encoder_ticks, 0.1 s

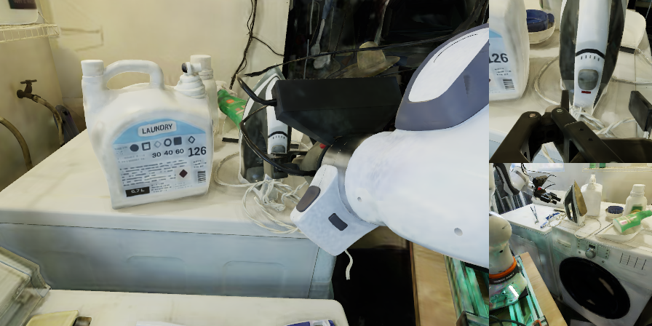R joints 24 15 40 -117 -65 82 -41, 428 295 142, 58 -73 -37, -78 -62 0, 64. Camera 334 719 358, 34 -81 -48, -91 -41 4
2325,2221,2500,714,1306,2979,1579,64

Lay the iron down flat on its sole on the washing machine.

2321,2221,2497,716,1297,2988,1567,64
